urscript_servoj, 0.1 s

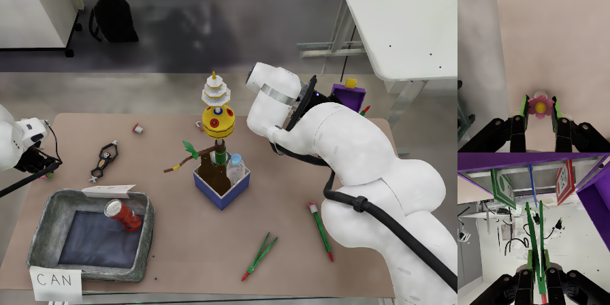R joints 28 44 -8 -73 -48 72 -48, 615 -394 143, -24 -90 -37, 97 -25 0, 14. L joints -1 9 18 -128 -4 136 26, 517 561 27, 0 -1 -100, -7 -100 1, 33. Camera 28 -5 952, 51 -2 -86, -2 -100 0
servoj([0.4893, 0.7650, -0.1314, -1.2751, -0.8362, 1.2634, -0.8346]) # right
rq_move(214) # right
servoj([-0.0128, 0.1559, 0.3084, -2.2339, -0.0667, 2.3805, 0.4514]) # left
rq_move(158) # left

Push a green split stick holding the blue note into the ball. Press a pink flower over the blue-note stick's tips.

servoj([0.4882, 0.7949, -0.1260, -1.2633, -0.8246, 1.2774, -0.8120]) # right
rq_move(215) # right
rq_move(255) # left
